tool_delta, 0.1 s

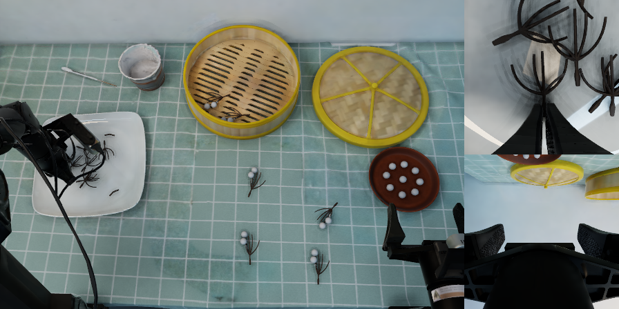R 296 688 178, 2 27 96, -100 3 1, 99. L -383 834 314, 0 100 -1, 71 0 -70, 2. Camera 855, -3 92 38, 100 3 0

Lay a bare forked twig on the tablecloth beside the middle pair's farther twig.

L505505466500500501499
